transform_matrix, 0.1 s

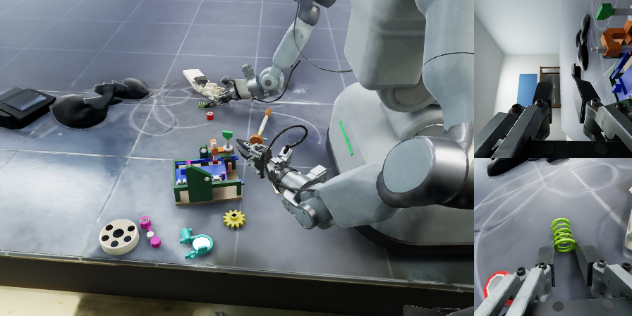R 468 -469 14, 86 -14 -48, -29 -92 -25, 24. L 349 58 227, 62 -79 -1, 0 0 -100, 20. Camera 368 863 873, -1 -76 -65, -100 2 0
right matrix: 0.410 -0.290 0.865 0.468 -0.359 -0.923 -0.139 -0.469 0.838 -0.254 -0.482 0.014; gripper: 0.024
left matrix: -0.787 -0.004 0.617 0.349 -0.617 0.003 -0.787 0.058 0.001 -1.000 -0.005 0.227; gripper: 0.020

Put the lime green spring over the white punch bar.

right matrix: 0.421 -0.302 0.855 0.468 -0.377 -0.916 -0.137 -0.466 0.825 -0.265 -0.500 0.018; gripper: 0.000
left matrix: -0.787 -0.004 0.617 0.349 -0.617 0.002 -0.787 0.058 0.002 -1.000 -0.004 0.227
